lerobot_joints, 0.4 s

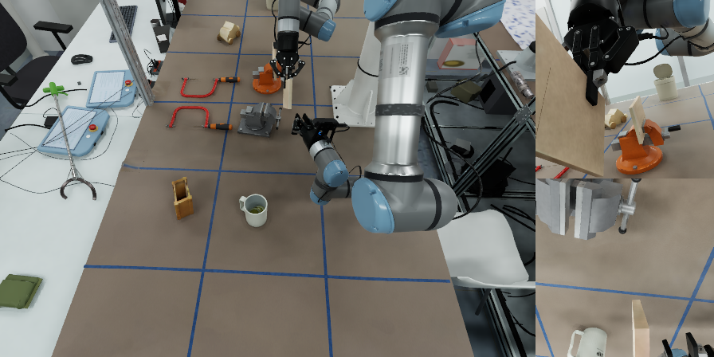R joints 24 -36 90 -59 113 -189, 349 188 269, 0 66 -75, -99 -9 -8, 10. L joints -15 -90 -84 -223 -82 6, 290 274 192, 33 -94 -11, -92 -29 -27, 29. Camera 378 1110 998, 3 -57 -82, -100 -4 0
{"right_j1.pos": 24.1, "right_j2.pos": -36.5, "right_j3.pos": 90.5, "right_j4.pos": -58.9, "right_j5.pos": 112.8, "right_j6.pos": -188.9, "right_grip.pos": 11, "left_j1.pos": -14.7, "left_j2.pos": -90.4, "left_j3.pos": -84.2, "left_j4.pos": -223.2, "left_j5.pos": -81.6, "left_j6.pos": 6.0, "left_grip.pos": 33}

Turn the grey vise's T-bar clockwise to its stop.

{"right_j1.pos": 32.0, "right_j2.pos": -13.1, "right_j3.pos": 63.9, "right_j4.pos": -101.3, "right_j5.pos": 126.7, "right_j6.pos": -200.0, "right_grip.pos": 1, "left_j1.pos": -1.0, "left_j2.pos": -87.6, "left_j3.pos": -101.7, "left_j4.pos": -175.1, "left_j5.pos": -47.9, "left_j6.pos": 16.0, "left_grip.pos": 32}
